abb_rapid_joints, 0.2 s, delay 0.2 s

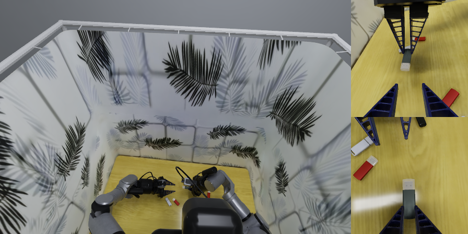R joints -39 -23 28 -92 -48 78 -136, 419 -20 80, 18 50 -85, 98 -11 14, 17. L joints -52 53 -78 -63 -6 -50 49, 407 79 95, 13 -92 -36, -97 -5 -22, 36. Camera -49 74 1251, 68 1 -73, 3 -100 2
T_ROB_R: MoveAbsJ [-39.3,-23.2,27.5,-91.7,-48.0,78.1,-135.7], vmax, fine, tool0;
T_ROB_R: g_MoveTo 16.7;
T_ROB_L: MoveAbsJ [-52.2,52.9,-78.0,-62.6,-6.3,-49.6,48.7], vmax, fine, tool0;
T_ROB_L: g_MoveTo 36.1;

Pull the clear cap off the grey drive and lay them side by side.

T_ROB_R: MoveAbsJ [-39.6,-24.5,29.7,-93.8,-49.1,76.7,-136.8], vmax, fine, tool0;
T_ROB_R: g_MoveTo 0.0;
T_ROB_L: MoveAbsJ [-54.6,50.7,-79.3,-58.7,-7.4,-52.0,47.0], vmax, fine, tool0;
T_ROB_L: g_MoveTo 35.9;
